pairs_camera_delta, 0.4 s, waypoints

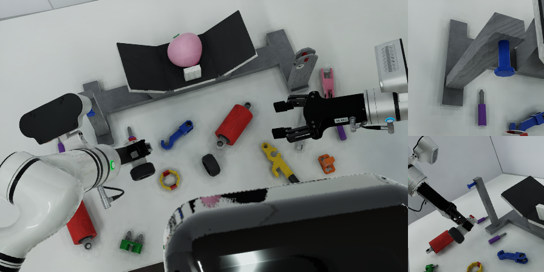R 132 -28 862, -93 13 33, 14 -73 67, 55. L -118 32 879, 21 -6 97, 89 -41 -22, 27. Camera 922, 0 -37 -93

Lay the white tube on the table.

L: position x=+27 y=-4 z=-14 rotation rx=+14.2 ry=+3.3 rz=+9.4 grip=-27
